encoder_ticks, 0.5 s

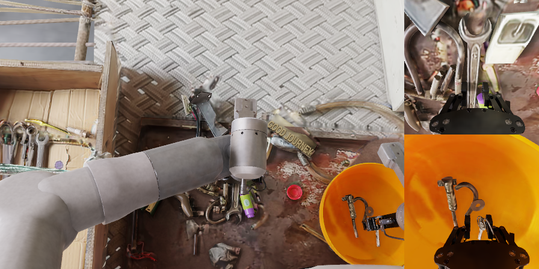R joints 41 68 -91 -102 105 36 -30, 252 -299 25, 4 11 -99, 14 -99 -10, 23. L joints -48 8 89 -69 -133 25 70, 338 -22 24, 0 -1 -100, -7 -100 1, 23. Camera 131 53 988, 31 0 -95, 1 -100 0
2510,2820,1015,883,3240,2454,1707,23,1503,2134,3060,1266,533,2338,2842,23

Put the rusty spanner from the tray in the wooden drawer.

2510,2820,1015,883,3240,2454,1707,24,1509,2129,3066,1286,542,2342,2826,23
